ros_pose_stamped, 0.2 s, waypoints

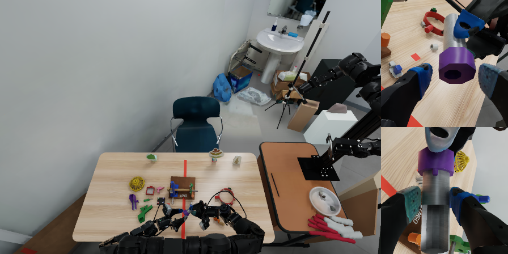R 220 -62 147, 14 92 -37, 39 29 87, 27. L 205 -23 144, 42 -89 -21, -75 -46 48, 48. Camera -68 -62 1273, 62 0 -78, -1 -100 -1
right_pose: {position: {x: 0.2203, y: -0.0616, z: 0.1465}, orientation: {x: -0.205, y: -0.801, z: -0.559, w: 0.056}}
right_gripper: {position: 0.0267}
left_pose: {position: {x: 0.2045, y: -0.0226, z: 0.1435}, orientation: {x: 0.740, y: -0.237, z: 0.429, w: 0.461}}
left_gripper: {position: 0.0475}

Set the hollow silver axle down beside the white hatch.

right_pose: {position: {x: 0.2202, y: -0.0615, z: 0.1463}, orientation: {x: -0.206, y: -0.801, z: -0.559, w: 0.056}}
right_gripper: {position: 0.0000}
left_pose: {position: {x: 0.2073, y: -0.0300, z: 0.1426}, orientation: {x: 0.739, y: -0.235, z: 0.426, w: 0.467}}
